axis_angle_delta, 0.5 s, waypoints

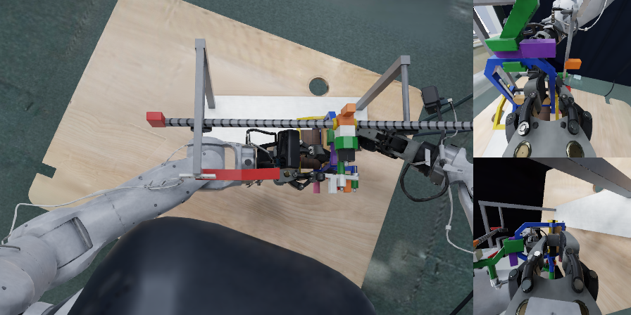R 468 -152 191, 16 91 -39, 20 -41 -89, 23. L 378 -116 201, 37 -93 3, -93 -37 0, 15. Camera 193 9 1092, 15 6 -99, 37 -93 0

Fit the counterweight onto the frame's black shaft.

right position: -0.9 -0.4 -0.1; rotation: -0.01 0.65 -0.76 1.1; gripper: 0.0
left position: 0.1 0.0 0.0; rotation: 0.40 0.07 0.91 0.2; gripper: 0.0
